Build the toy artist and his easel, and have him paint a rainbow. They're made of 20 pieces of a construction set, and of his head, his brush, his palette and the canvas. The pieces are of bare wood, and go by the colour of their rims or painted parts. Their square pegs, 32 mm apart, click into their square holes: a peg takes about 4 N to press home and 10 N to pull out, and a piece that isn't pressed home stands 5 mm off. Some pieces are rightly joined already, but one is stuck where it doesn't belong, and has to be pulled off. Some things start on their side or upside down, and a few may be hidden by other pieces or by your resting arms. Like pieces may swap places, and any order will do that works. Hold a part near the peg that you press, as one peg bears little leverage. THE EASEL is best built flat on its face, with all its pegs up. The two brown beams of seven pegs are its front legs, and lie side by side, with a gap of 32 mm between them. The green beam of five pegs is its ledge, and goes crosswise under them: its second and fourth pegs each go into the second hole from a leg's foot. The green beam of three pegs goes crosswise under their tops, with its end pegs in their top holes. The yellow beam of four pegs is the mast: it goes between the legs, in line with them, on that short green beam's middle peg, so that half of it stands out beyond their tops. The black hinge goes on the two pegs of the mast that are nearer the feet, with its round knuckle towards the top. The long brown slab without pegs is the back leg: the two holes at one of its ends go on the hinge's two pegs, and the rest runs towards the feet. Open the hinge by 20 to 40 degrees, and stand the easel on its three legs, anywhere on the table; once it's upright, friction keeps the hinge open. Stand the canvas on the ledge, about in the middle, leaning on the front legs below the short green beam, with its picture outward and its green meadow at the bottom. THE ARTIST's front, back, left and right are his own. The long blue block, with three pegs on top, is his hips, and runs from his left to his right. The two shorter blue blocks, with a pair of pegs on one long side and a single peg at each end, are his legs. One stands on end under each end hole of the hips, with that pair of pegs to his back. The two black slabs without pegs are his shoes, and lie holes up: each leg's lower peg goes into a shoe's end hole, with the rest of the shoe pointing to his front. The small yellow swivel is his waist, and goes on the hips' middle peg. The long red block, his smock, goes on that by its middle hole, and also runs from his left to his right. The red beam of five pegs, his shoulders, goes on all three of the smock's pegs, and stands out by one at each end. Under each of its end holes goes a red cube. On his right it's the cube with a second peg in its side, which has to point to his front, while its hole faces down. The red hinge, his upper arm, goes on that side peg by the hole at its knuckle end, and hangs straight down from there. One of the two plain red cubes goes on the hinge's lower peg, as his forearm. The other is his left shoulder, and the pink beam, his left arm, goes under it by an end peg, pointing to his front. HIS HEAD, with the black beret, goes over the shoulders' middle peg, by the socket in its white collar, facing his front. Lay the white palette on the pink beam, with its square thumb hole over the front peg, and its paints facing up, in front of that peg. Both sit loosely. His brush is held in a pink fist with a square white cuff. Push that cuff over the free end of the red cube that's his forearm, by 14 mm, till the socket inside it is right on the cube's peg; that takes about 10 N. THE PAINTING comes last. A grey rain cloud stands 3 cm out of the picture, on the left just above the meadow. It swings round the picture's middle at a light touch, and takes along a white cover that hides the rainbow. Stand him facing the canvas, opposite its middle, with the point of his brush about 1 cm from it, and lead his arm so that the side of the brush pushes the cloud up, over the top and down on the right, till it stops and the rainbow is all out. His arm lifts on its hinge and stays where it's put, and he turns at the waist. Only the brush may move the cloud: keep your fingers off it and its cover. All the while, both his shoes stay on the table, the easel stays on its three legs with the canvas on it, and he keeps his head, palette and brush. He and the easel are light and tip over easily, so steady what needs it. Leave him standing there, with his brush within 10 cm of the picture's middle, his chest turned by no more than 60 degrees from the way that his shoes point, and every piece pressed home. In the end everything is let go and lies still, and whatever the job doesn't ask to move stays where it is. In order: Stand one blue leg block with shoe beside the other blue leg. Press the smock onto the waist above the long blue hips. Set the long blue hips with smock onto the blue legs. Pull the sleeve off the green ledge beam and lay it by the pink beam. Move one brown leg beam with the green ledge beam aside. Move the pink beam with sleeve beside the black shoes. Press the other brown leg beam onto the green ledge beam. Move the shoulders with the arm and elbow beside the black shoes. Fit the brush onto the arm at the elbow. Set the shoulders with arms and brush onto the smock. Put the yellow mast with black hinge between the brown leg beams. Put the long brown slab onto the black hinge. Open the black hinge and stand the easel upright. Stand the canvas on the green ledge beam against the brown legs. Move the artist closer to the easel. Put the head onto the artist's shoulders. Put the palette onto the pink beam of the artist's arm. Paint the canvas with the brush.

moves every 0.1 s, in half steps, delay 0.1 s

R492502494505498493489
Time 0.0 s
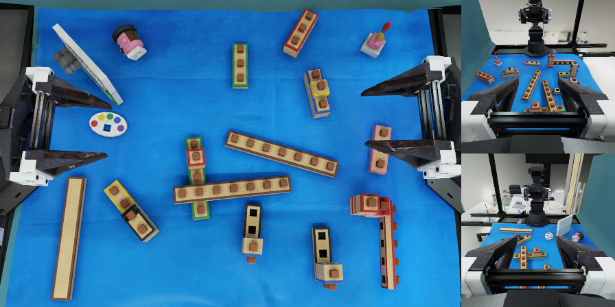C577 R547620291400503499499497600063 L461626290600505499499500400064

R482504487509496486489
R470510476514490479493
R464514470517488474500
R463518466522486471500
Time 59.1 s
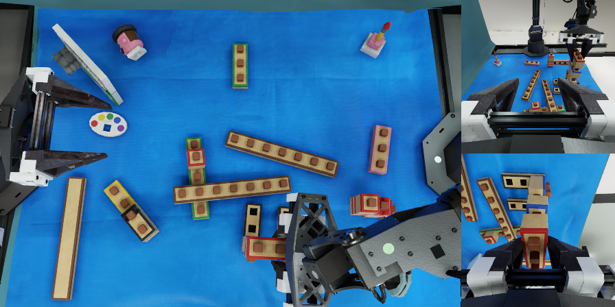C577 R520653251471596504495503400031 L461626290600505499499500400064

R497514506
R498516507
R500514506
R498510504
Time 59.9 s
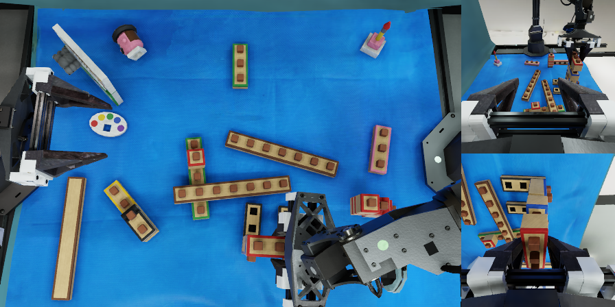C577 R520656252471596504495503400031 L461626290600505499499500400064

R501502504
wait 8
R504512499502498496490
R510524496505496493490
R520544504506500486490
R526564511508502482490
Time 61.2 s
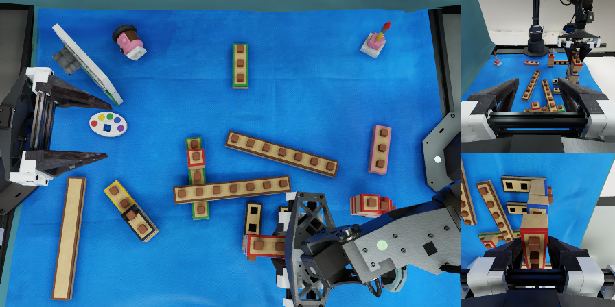C577 R521657252472596504496503400031 L461626290600505499499500400064

R528568512509502481490
R528572512506504480490
R529572514508504482490
R528572515508504482490
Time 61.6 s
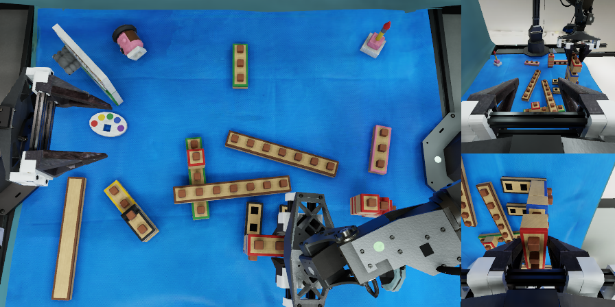C577 R521658252472596505496504400031 L461626290600505499499500400064

R528572515508502482490
R528566512506504480490
R514536506503502489490
R504510499500500497490
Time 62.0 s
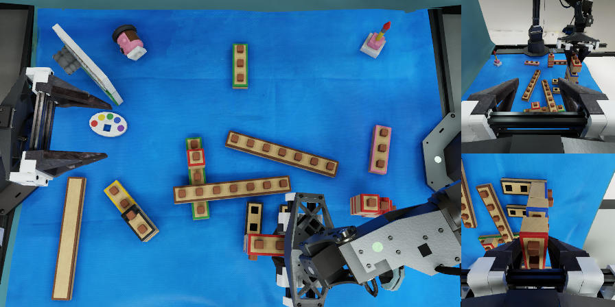C577 R521659252473596505496505400030 L461626290600505499499500400064

R495488491498500504490
R484464485494500511490
R491474490495500507490
R490482493495500507490
R493488495497500506490
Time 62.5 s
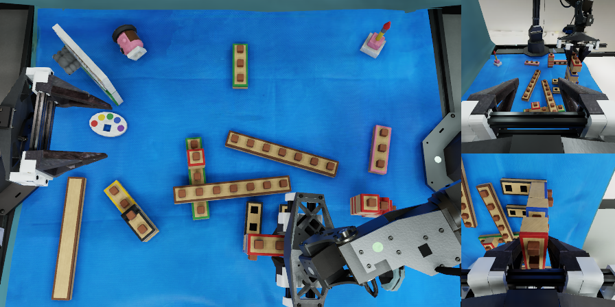C577 R521659252473596506496505400030 L461626290600505499499500400064

R494490497
R496490496498500504518
R497490494497500503518
R497490494497498503516
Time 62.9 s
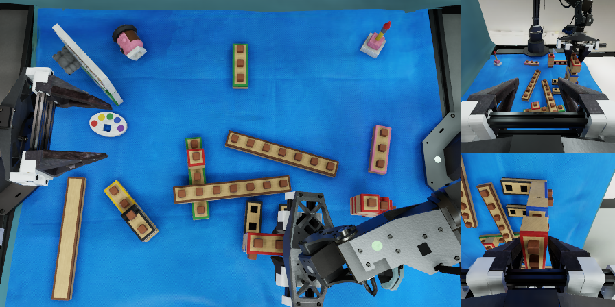C577 R521659253473596506496505400038 L461626290600505499499500400064

R496490493
R497490494
R498488491
R496490493
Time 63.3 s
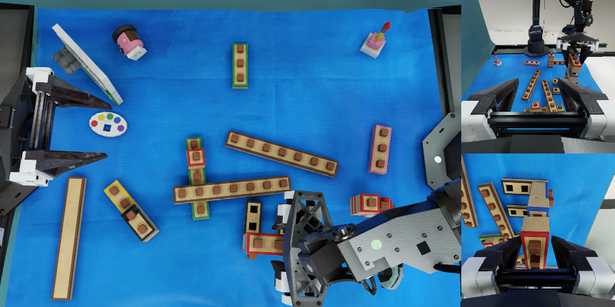C577 R521659253473596505496505400047 L461626290600505499499500400064

R496488493
R496490493
R496488493
R496488493
R498488491
R496488493
R496490493
R496492493
R498492491
R497492494
R497492494
R499494496
R499494496
R499494496
R499494496
R500494494
R499494496
R499494496
R499494496
R499494496
R496494493 L507482513505496493500
R492494491500502503500 L512466525509492486500
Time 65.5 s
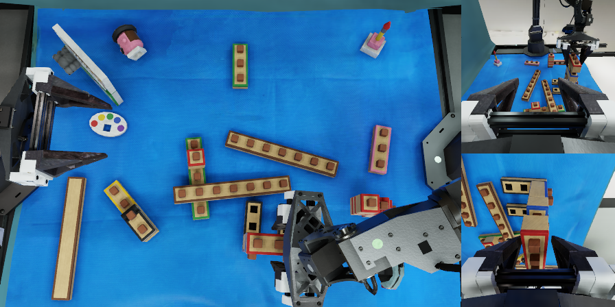C577 R521658253472596505496504400047 L461625290600505499499501400064

R498476489500500503500 L521448538515490478500
R505462485498498504500 L526440546521490475500
R513446485 L529440546528496474500
R516434485 L529444541535504476500
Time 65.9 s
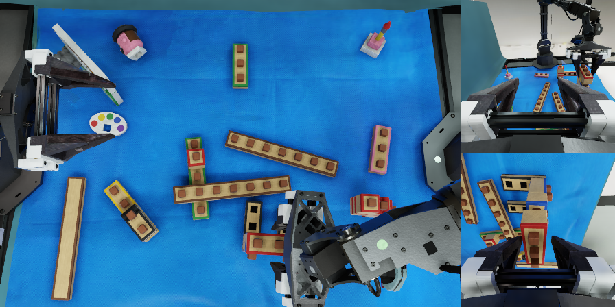C577 R521655252471596505496504400047 L464618296600493503504510401064

R515426489 L526468528533516486500
R513422491 L522486518530524494500
R491438502496512498500 L514516512522530507500
R474458513493526495500 L507536507515532516500
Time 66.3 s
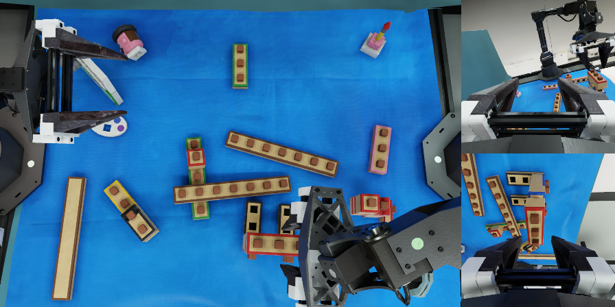C577 R523643252471595505495503400047 L469614301599485492496526404064

R460484521492536494500 L497546508508532523500
R454504529492540494500 L491550508503530527500
R454512529492540497500 L487548509500528527500
R455516528492540497500 L486546508498526527500
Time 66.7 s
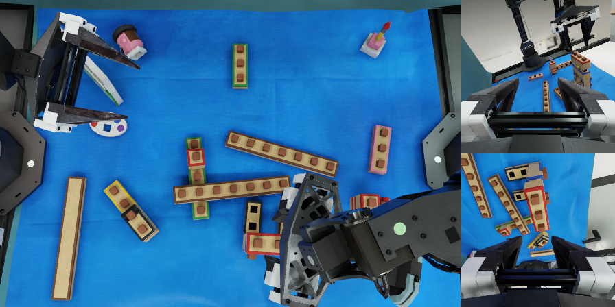C577 R517639256474596505474498403047 L468623301596500472473528408064

R455516528490540495500 L487542509495526527500
R456516532490540495500 L488538511495526527500
R458516534493540495500 L491534514496526525488
R458518534492540497500 L494532514496528525488
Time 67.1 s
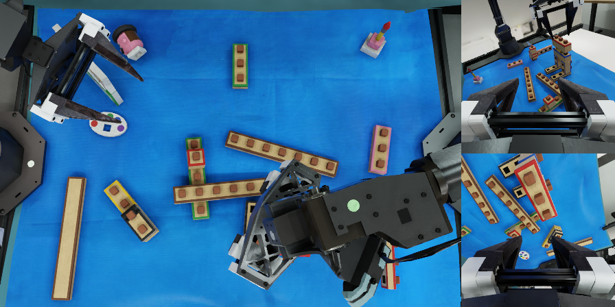C577 R510641261477597506452494413047 L467631302588515455453518414061

R459518535492538497500 L499530517498530524493
R460518539490540495500 L504528519501530521500
R460518539492540497500 L512528519502530520500
R462518541492540497500 L518528519504532519500
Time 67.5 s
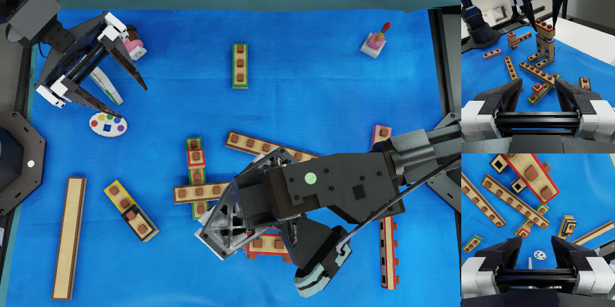C577 R503644268480598507432491427047 L467638304574527438434508425052

R463518540492540497500 L526532517506534516500
R464520541490540495500 L532532511507538513500
R464518544490540498500 L538536506508538512500
R466520545490540498500 L541538503507538510500
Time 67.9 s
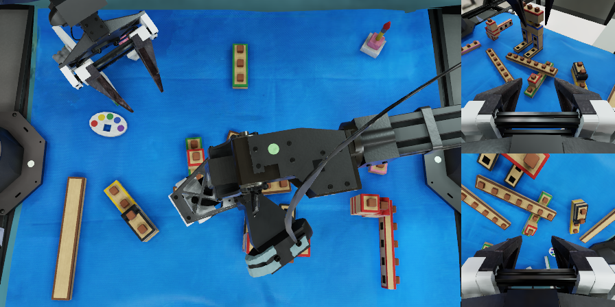C577 R497647275484598506416490447047 L471646307555536425419501441052

R467520547492540497500 L542546502508538509500
R467520547492540497500 L542548502508538509500
R468526548492540497500 L542554502511536509500
R471530546492538500500 L541556497510536507500
